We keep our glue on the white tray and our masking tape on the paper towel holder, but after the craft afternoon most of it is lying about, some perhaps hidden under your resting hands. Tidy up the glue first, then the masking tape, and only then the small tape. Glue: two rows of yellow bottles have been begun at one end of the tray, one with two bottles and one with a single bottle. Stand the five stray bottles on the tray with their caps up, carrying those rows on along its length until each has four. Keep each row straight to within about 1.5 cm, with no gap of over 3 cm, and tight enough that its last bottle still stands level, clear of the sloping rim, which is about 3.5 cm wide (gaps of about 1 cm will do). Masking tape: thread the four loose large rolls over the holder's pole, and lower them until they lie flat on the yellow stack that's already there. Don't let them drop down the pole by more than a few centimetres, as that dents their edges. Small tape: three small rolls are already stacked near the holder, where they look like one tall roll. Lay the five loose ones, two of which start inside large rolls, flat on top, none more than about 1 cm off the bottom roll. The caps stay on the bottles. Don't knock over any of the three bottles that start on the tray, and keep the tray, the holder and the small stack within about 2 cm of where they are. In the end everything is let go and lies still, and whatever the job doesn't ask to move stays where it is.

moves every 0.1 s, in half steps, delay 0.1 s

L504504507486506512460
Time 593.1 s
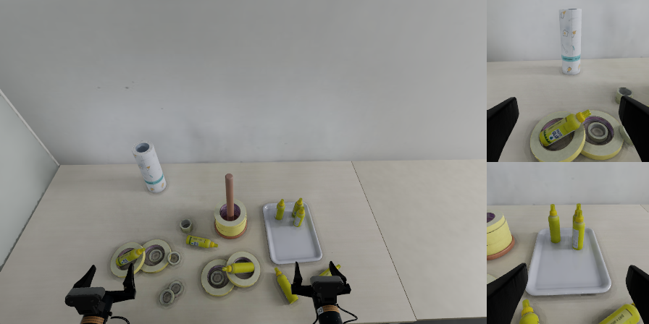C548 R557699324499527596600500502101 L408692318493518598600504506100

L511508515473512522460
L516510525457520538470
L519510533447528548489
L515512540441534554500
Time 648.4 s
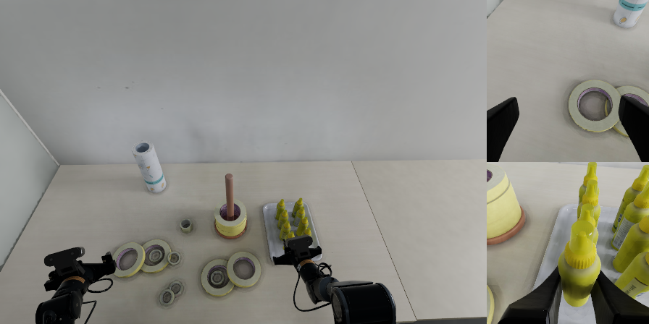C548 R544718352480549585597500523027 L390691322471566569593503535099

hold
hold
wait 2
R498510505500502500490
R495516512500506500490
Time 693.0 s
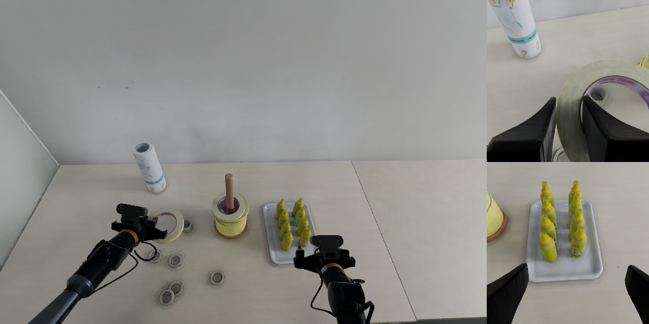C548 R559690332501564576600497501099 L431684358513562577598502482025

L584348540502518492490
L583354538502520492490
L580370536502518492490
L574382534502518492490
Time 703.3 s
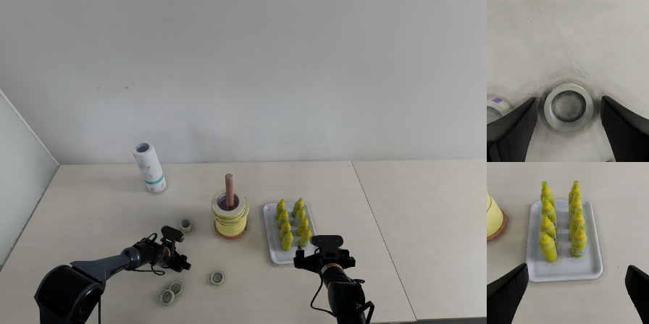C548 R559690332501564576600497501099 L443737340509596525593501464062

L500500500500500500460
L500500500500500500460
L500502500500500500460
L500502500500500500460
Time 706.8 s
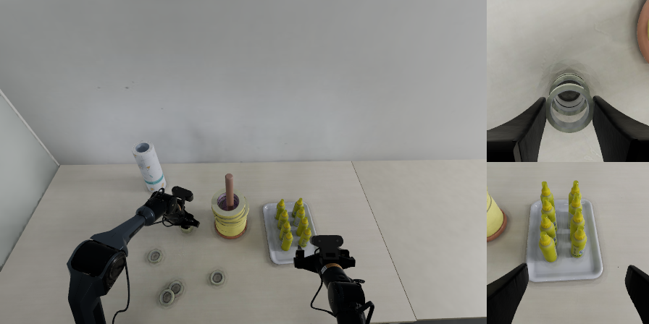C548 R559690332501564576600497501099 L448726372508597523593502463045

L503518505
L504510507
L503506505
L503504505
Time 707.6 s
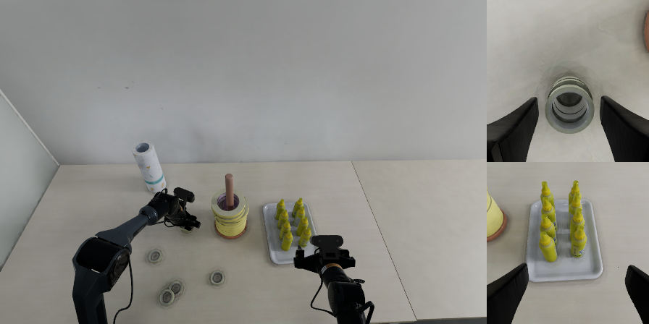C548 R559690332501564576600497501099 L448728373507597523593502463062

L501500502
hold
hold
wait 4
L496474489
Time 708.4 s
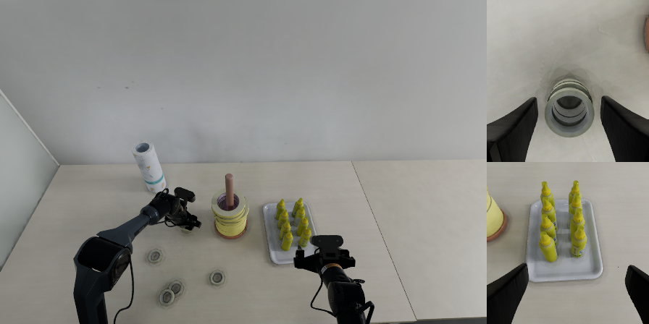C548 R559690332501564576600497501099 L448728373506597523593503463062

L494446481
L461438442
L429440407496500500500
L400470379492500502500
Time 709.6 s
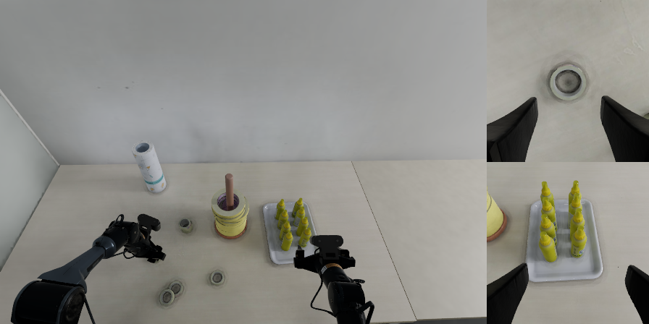C548 R559690332501564576600497501099 L422725341503599513593502463062

L499508494
L499508494
L499508494
L500508496
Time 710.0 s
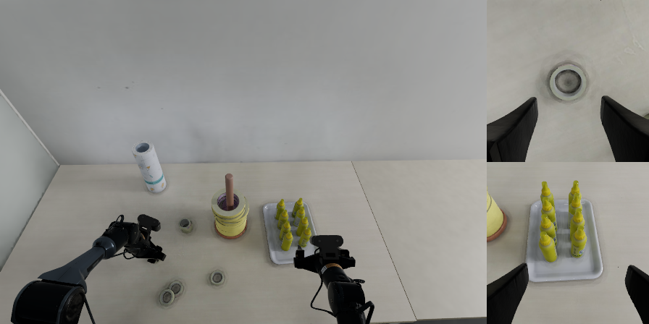C548 R559690332501564576600497501099 L422726340503599513593502463062

L498506497
L499502498
hold
hold
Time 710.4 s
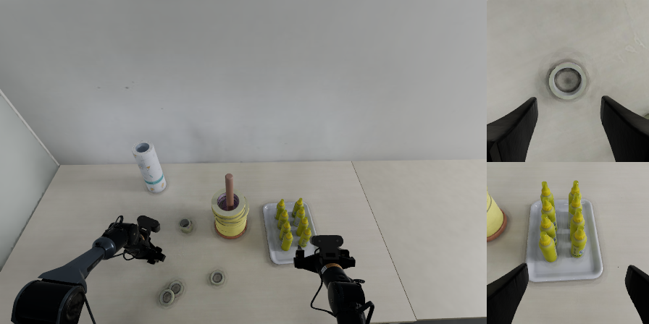C548 R559690332501564576600497501099 L422727340504599513593501464062

hold
L503518510
L509536520
L508548523
L509548520
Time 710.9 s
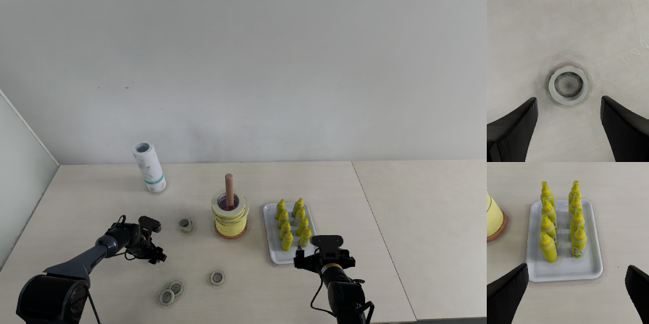C548 R559690332501564576600497501099 L422731342503599511593501464062

L508538514
L506532506
L505518502
L505510502
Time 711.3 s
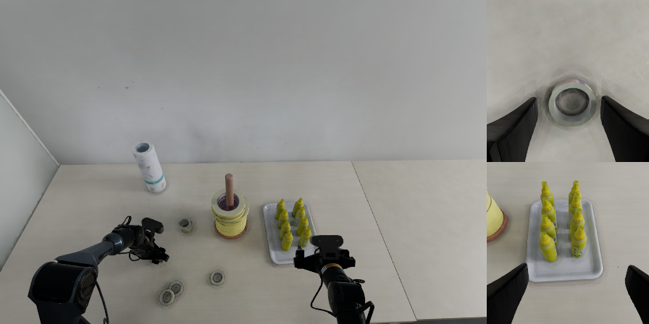C548 R559690332501564576600497501099 L422737343503599512594501465062

L505502502
L504502500
L506500499500502500460
L506500499500502500460
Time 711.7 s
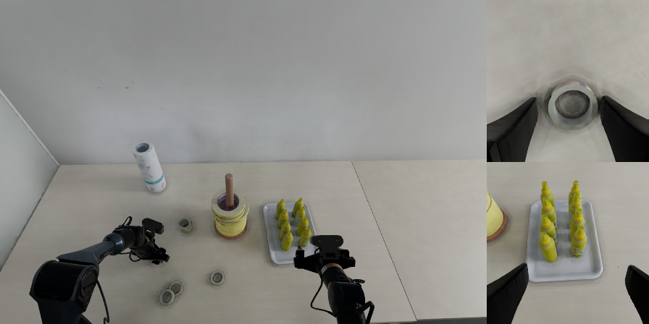C548 R559690332501564576600497501099 L422737344504599512594501465048

L504500500499502498460
L502500499499500498460
L502500499500500500460
L500500500500500500460
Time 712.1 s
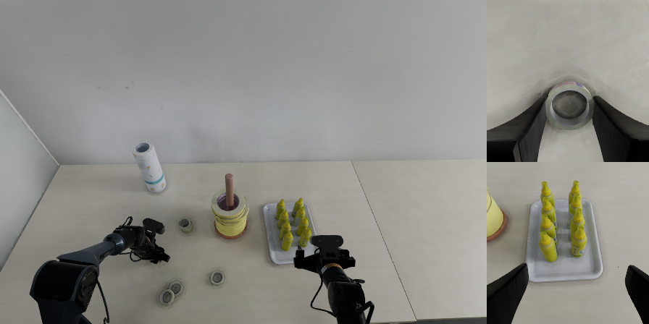C548 R559690332501564576600497501099 L423737344504599512593501464045

L500476500
L500452500
L520418516
L540392535
L567392563502500499490
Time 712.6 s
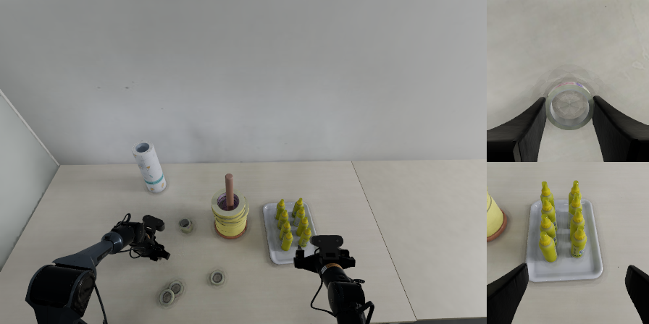C548 R559690332501564576600497501099 L426729346505599512593500464045

L585402578
L583432579501500502490
L575458573
L551488559
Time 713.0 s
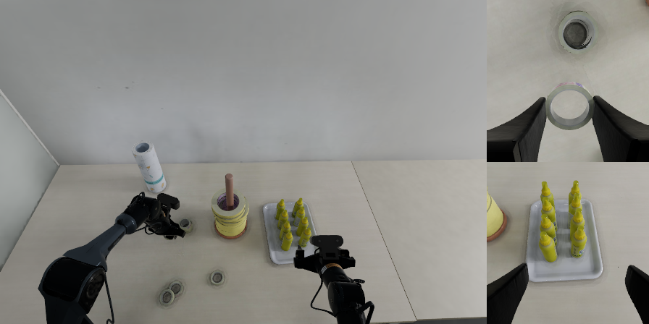C548 R559690332501564576600497501099 L441716359507599513593499462045

L533508550
L513510532
L502502515
L497494506
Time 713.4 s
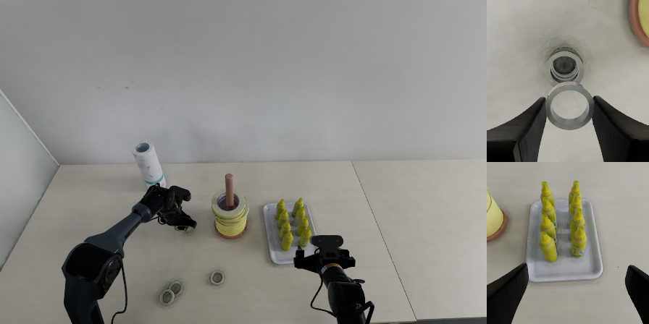C548 R559690332501564576600497501099 L446719365506599512593499463045

L496490505
L496490505
L495490503
L495492503
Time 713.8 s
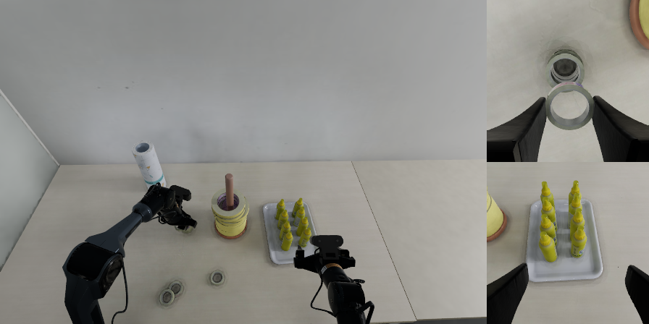C548 R559690332501564576600497501099 L446718366505599513593500463045

L497494502
L498496501
hold
hold
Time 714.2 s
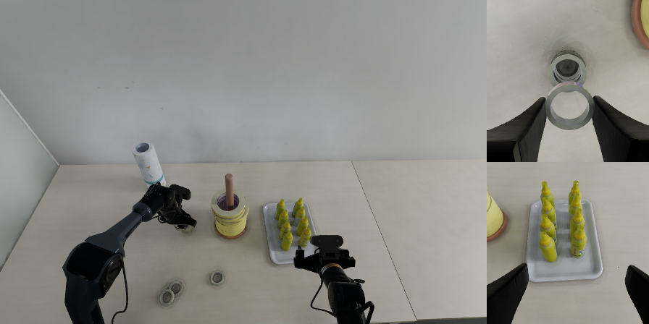C548 R559690332501564576600497501099 L445718366505599513593500463045

hold
L507510517
L514522533500502500490
L517532539
L516538532
L510534522
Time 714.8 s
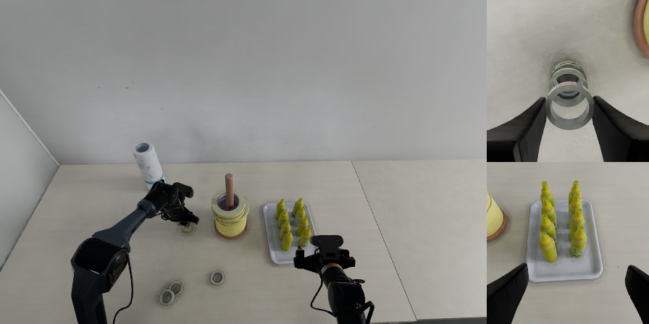C548 R559690332501564576600497501099 L447722371504599512593500463045

L506530515
L504518511
L505510509
L504506507
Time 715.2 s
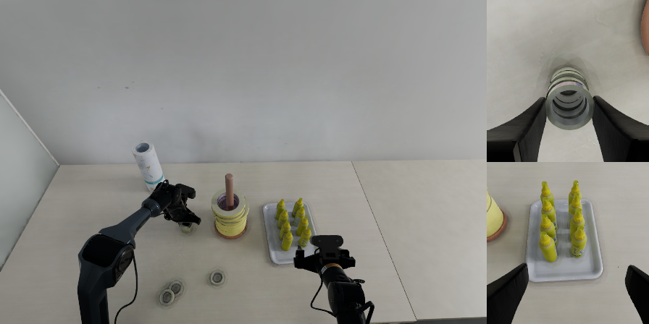C548 R559690332501564576600497501099 L448725372504599511593500463045

L503506505
L503506505503500501519
L503506505503502501519
L502506503500500500516
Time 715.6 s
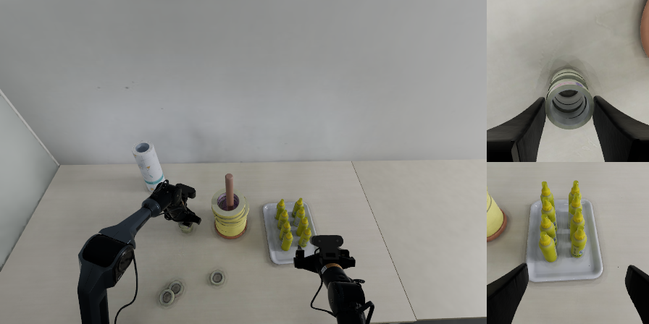C548 R559690332501564576600497501099 L448725372504599512593501463061

L501506502
hold
hold
hold
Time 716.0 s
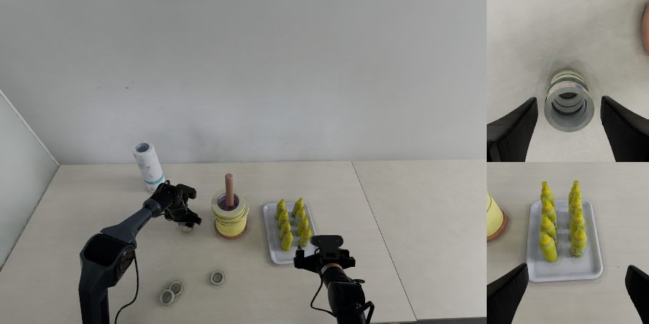C548 R559690332501564576600497501099 L448726372504599511593501462062

hold
L499482498
L498466497
L499452482
L501440465
L519446439500502500500
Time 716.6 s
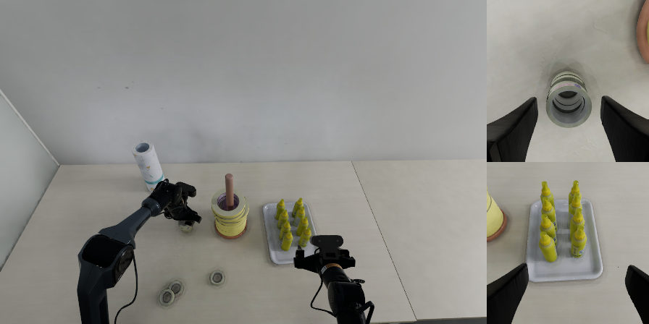C548 R559690332501564576600497501099 L448720372504599513593501463062

L536460416498504501500
L558482387497508502500
L572494370497508502500
L581504363499508498500
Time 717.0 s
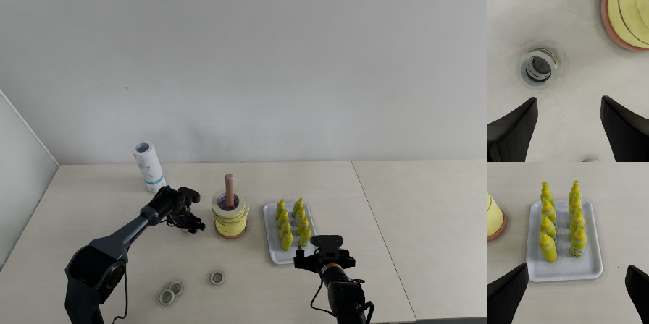C548 R559690332501564576600497501099 L457715356505599512591501459062

L587508364503508496500
L585514370502508495500
L583520374502508495500
L570528392503506496500
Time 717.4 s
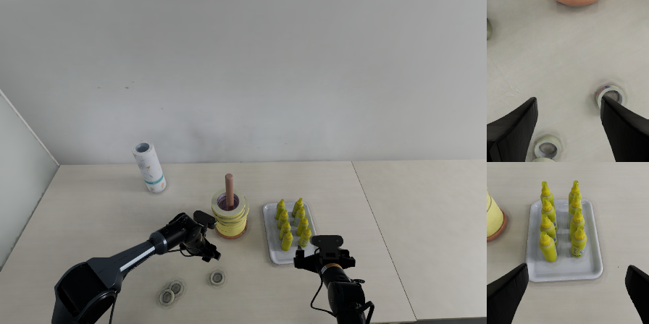C548 R559690332501564576600497501099 L472717334507599512589499454062

L559536405501506497500
L538544440498502501500
L518552467497500504500
L504540486
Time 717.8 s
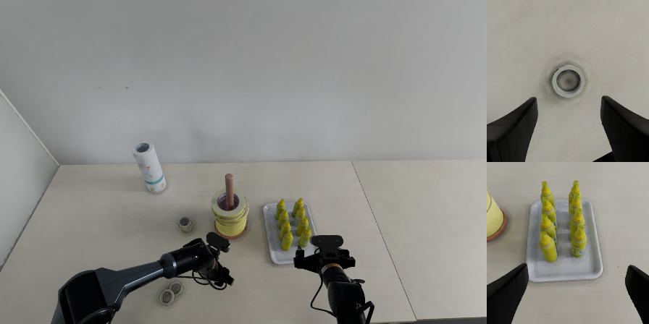C548 R559690332501564576600497501099 L481723322509599512587498451062

L494526494
L494512494
L495506496
L493506495
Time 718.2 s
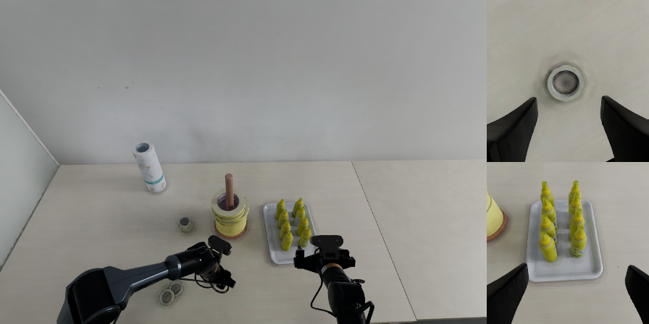C548 R559690332501564576600497501099 L481726322508599512588499452062

L493506495
L494506497
L496504497
hold
hold
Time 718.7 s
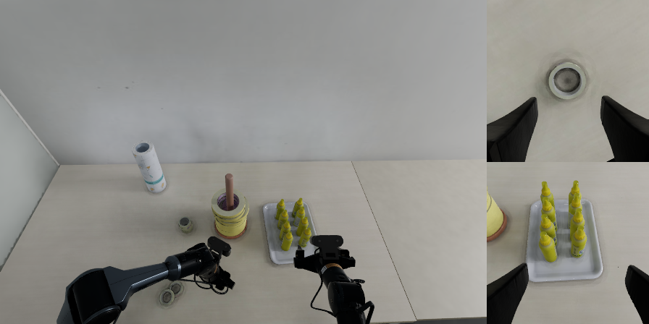C548 R559690332501564576600497501099 L480726321507599511588500452062

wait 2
L505518509
L511536519
L512548521
L510548522
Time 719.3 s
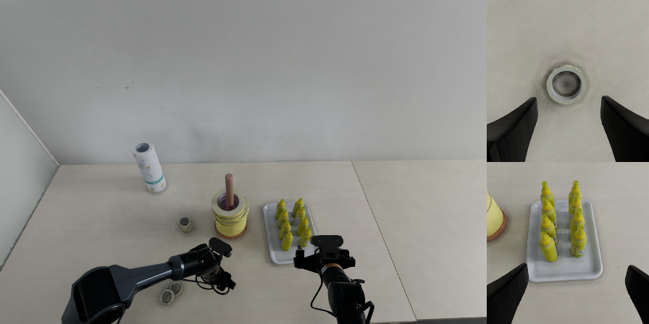C548 R559690332501564576600497501099 L481731322506599511587500452062

L507538517
L502530512
L498518508
L497508506
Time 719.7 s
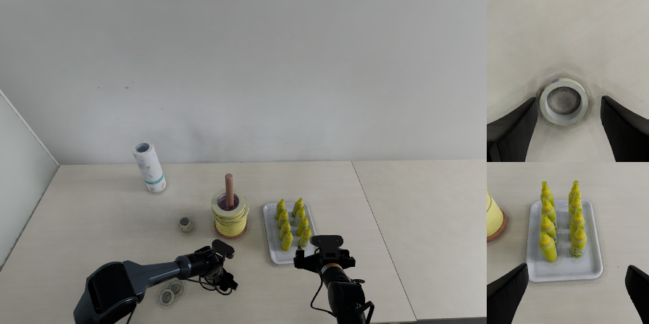C548 R559690332501564576600497501099 L482737323506599511587500451062

L497502506
L497500506
L497500506501500502460
L497500506501500502460
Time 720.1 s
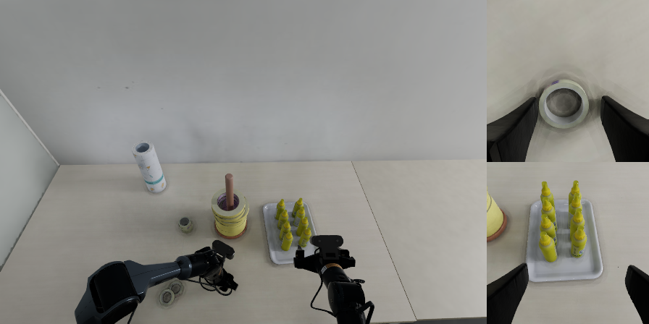C548 R559690332501564576600497501099 L482737324506599511587500451048

L497500506500500500460
L497500504500500500460
L499500503500500500460
L500500500500500500460
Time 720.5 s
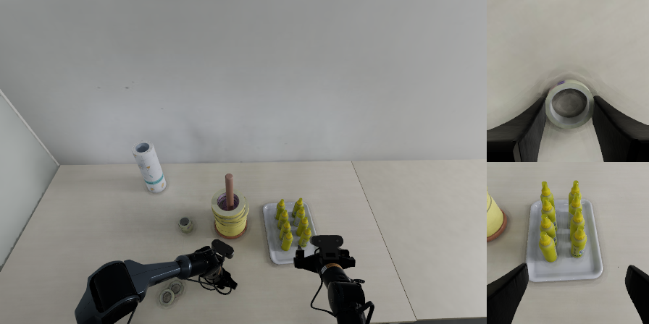C548 R559690332501564576600497501099 L482737324506599512587500451045

L500476500
L500454500
L482422517
L464398534
L431400561500498500490
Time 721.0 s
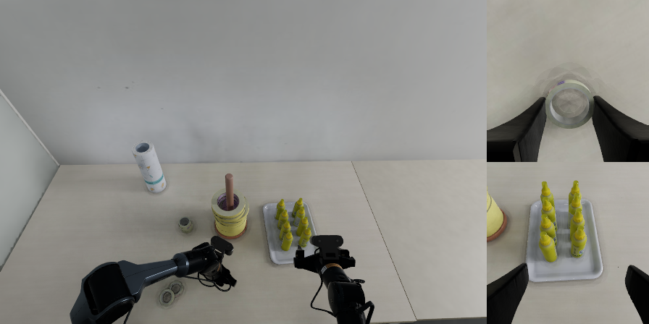C548 R559690332501564576600497501099 L480729328506599513587501451045

L409414579
L395430591498496501490
L391438595
L395446595502500499490
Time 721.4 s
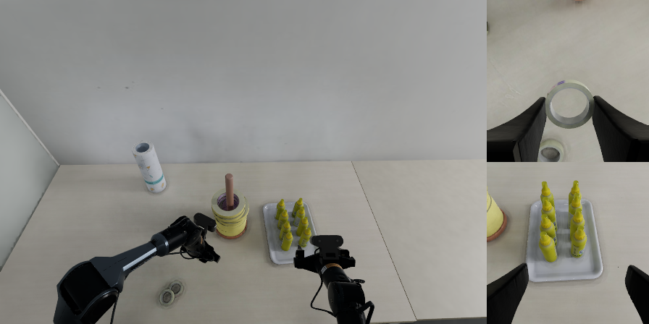C548 R559690332501564576600497501099 L463718343504599513589502454045

L400450595
L415466589501500497490
L429480581
L462504563
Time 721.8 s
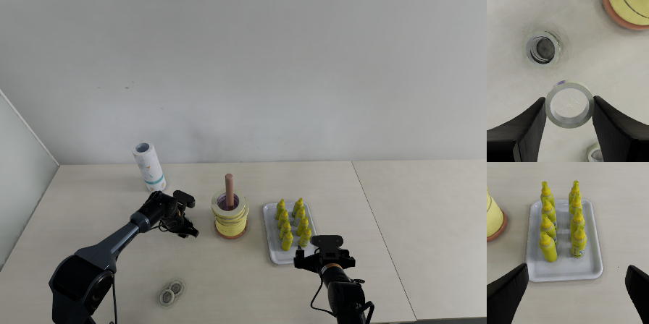C548 R559690332501564576600497501099 L446712360505599514590502456045

L489518550495504498490
L503514526
L509506509
L508496498
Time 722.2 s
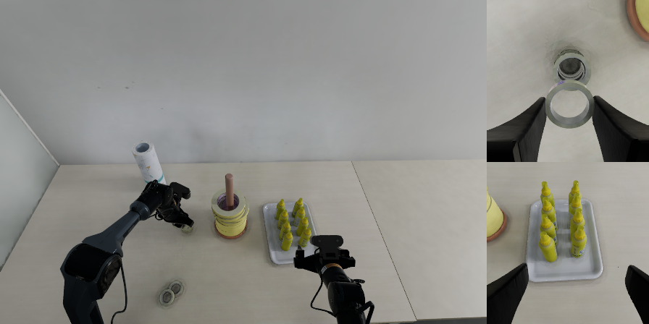C548 R559690332501564576600497501099 L444715367504599513589502454045

L508492498
L507492496
L507492496
L507494496
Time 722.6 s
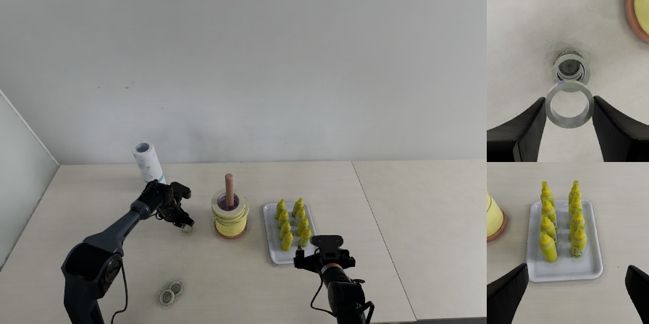C548 R559690332501564576600497501099 L445715366505599512589501454045

L503496498
L502496499
hold
hold
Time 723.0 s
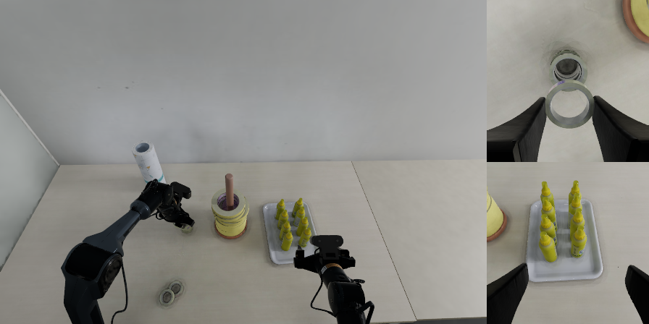C548 R559690332501564576600497501099 L445715366506599512589500454045

L509510516
L518522531503500501490
L520534537
L518540531503498501490
L513536523
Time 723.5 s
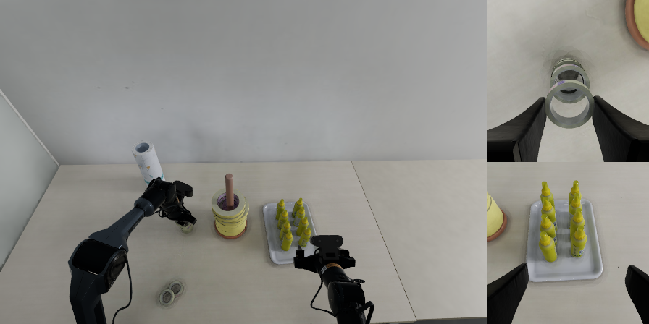C548 R559690332501564576600497501099 L446719370505599511589500454045

L510528517
L507518512
L504512507
L505510504
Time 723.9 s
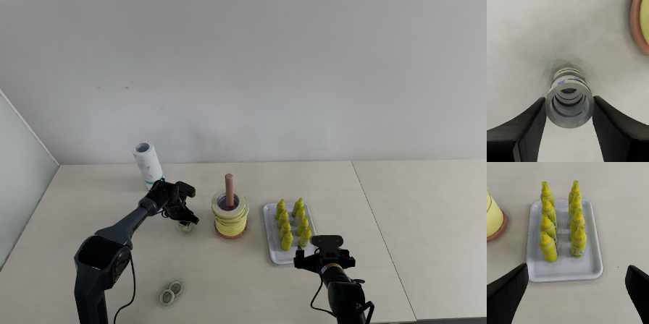C548 R559690332501564576600497501099 L447721372506599512589500454045

L504510503
L504510503501500502519
L504510503501500502519
L501508502501500502516
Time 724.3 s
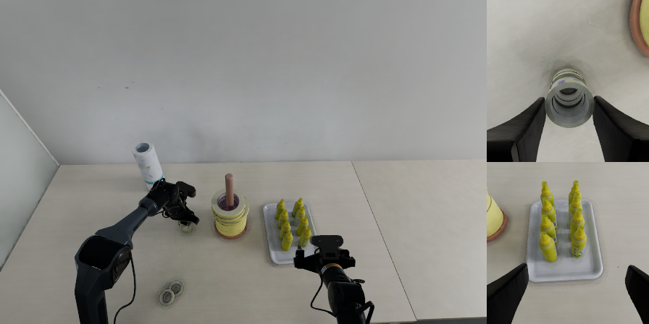C548 R559690332501564576600497501099 L448722372506599512589500454061

L501506502
hold
L497504499
hold
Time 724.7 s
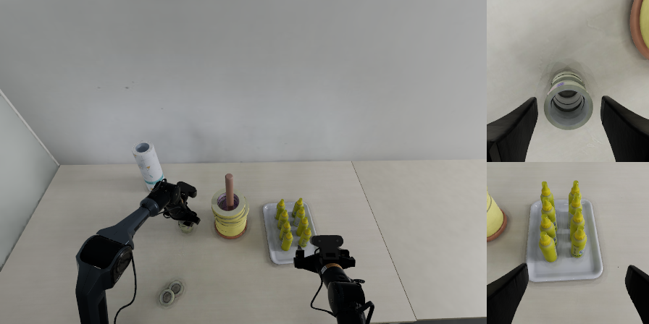C548 R559690332501564576600497501099 L448722372506599513589501454062

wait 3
L498472492
L494446485
L489436447503500498500
L485430412509502495500
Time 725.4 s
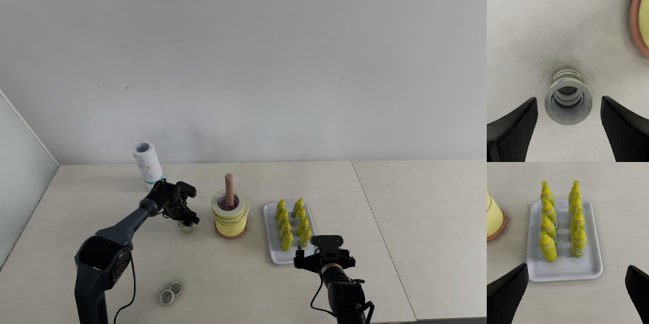C548 R559690332501564576600497501099 L447718370505599513589501454062

L487452386513502495500
L494474382518502492500
L495490381522504490500
L494496379523504487500
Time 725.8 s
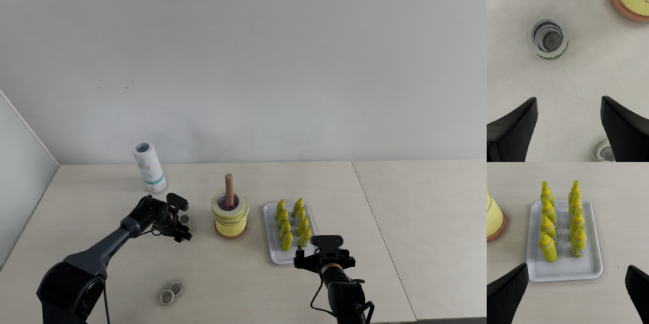C548 R559690332501564576600497501099 L445713349508598520588502453062

L494502375526506485500
L494506370527506483500
L490514368526508481500
L489518369525508479500
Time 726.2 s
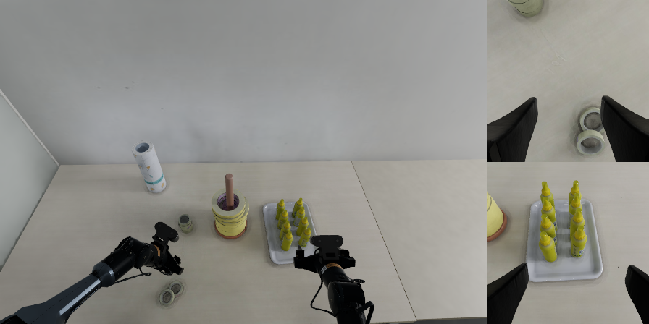C548 R559690332501564576600497501099 L443715326517593532586501449062

L487532383519508480500
L486542398514508483500
L489548435502504492500
L492550465496502500500
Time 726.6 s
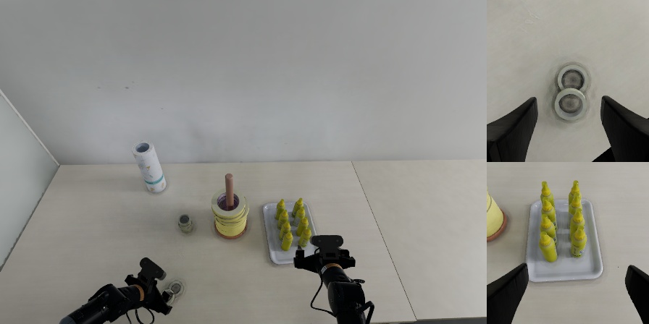C548 R559690332501564576600497501099 L440722307526589537584499445062

L498528492
L503512501
L504502503
hold
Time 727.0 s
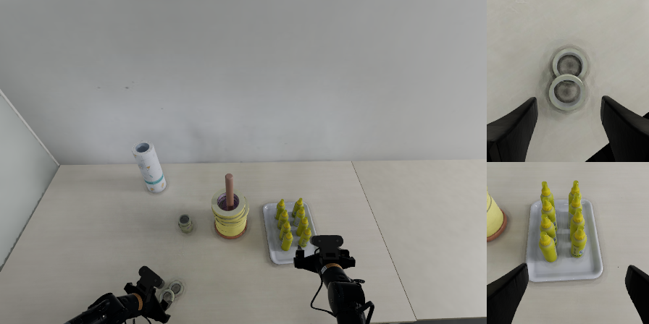C548 R559690332501564576600497501099 L439725306525590536584498445062

hold
hold
L504514507496494497500
L506530510494490497500
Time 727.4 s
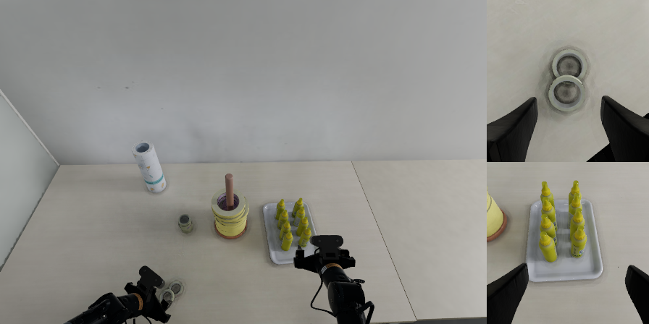C548 R559690332501564576600497501099 L440726306525590536584498445062

L508536514495488496500
L508536514497488495500
L507532512498490497500
L507528512499494498500
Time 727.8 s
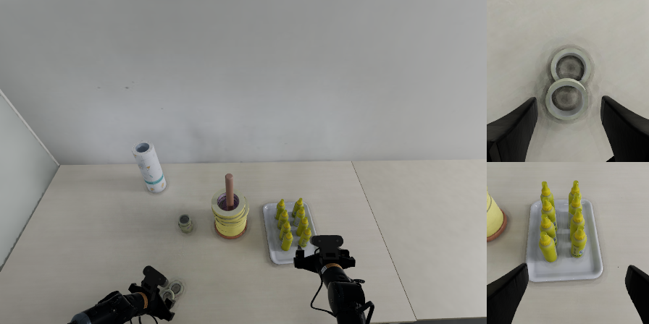C548 R559690332501564576600497501099 L441732308525591534586496449062

L505520509
L504514507
L500508504
L499504503
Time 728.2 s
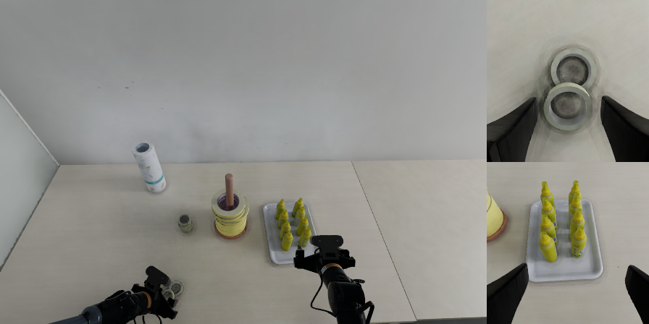C548 R559690332501564576600497501099 L441735309524591534587496451062

hold
hold
L498500501500500500460
L498502501500500500460
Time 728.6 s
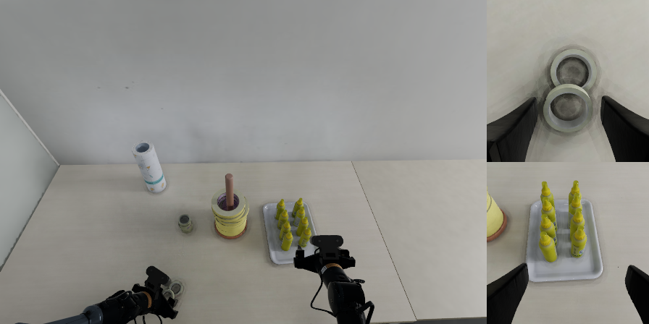C548 R559690332501564576600497501099 L442736309524591534587495451049

L500502500500500500460
L500500500499498498460
L500500500499498498460
L497502499500500500460
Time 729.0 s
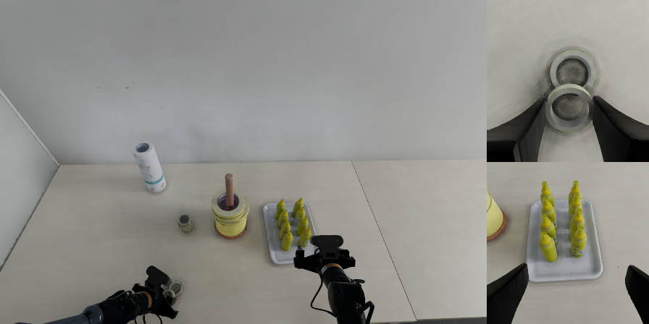C548 R559690332501564576600497501099 L442736309524591534587495451045

L499486498
L499470498
L499440507498498501490
L503414521497498504490
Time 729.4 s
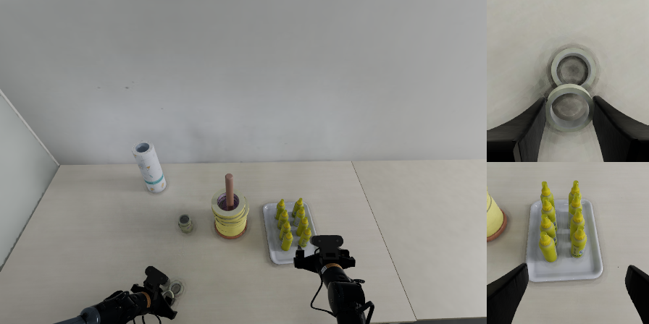C548 R559690332501564576600497501099 L441733309524591533587495451045

L506404563493494508490
L508406596489492513490
L508418621485490515490
L506432630484492516490
